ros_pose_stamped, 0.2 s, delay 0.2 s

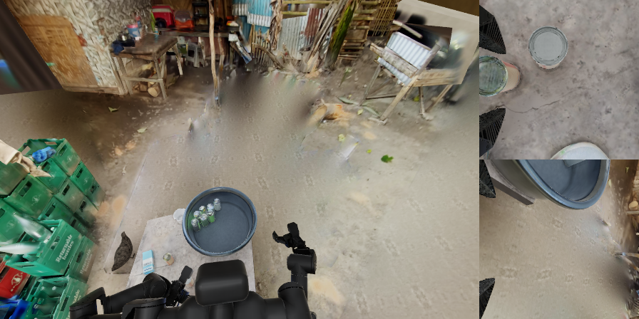R 481 -339 198, 78 21 -59, 26 -97 0, 95. L 187 237 80, 14 -9 -99, -49 -87 1, 70. Camera -64 -55 1442, 68 -4 -73, -8 -100 -1
right_pose: {position: {x: 0.4815, y: -0.3394, z: 0.1985}, orientation: {x: -0.884, y: -0.115, z: -0.449, w: 0.060}}
right_gripper: {position: 0.0946}
left_pose: {position: {x: 0.1867, y: 0.2375, z: 0.0799}, orientation: {x: 0.963, y: -0.254, z: 0.081, w: 0.027}}
left_gripper: {position: 0.0703}

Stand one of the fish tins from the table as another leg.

left_pose: {position: {x: 0.2738, y: 0.2635, z: 0.1360}, orientation: {x: 0.966, y: -0.213, z: 0.144, w: 0.026}}
left_gripper: {position: 0.0706}
